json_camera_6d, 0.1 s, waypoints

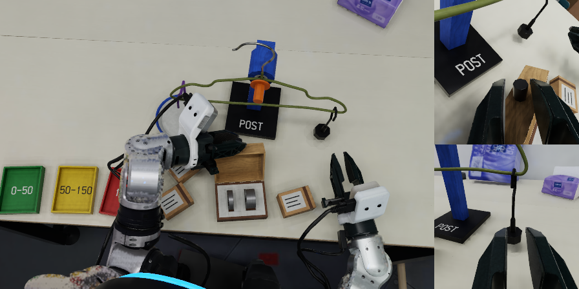R 211 26 667, -16 -92 35, 99 -15 5, 16. L 34 -5 676, 85 -13 50, 49 54 -69, 22. Camera 712, 0 -35 -94
{"right": {"position": [0.211, 0.026, 0.667], "rotation": [-0.005, -0.356, -0.934, 0.987, -0.151, 0.052], "gripper": 0.016}, "left": {"position": [0.034, -0.005, 0.676], "rotation": [0.187, -0.830, -0.525, 0.485, 0.542, -0.686], "gripper": 0.022}}

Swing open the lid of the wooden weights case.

{"right": {"position": [0.211, 0.026, 0.667], "rotation": [0.004, -0.355, -0.935, 0.987, -0.150, 0.060], "gripper": 0.017}, "left": {"position": [0.039, -0.002, 0.666], "rotation": [0.257, -0.753, -0.606, 0.443, 0.649, -0.618], "gripper": 0.030}}
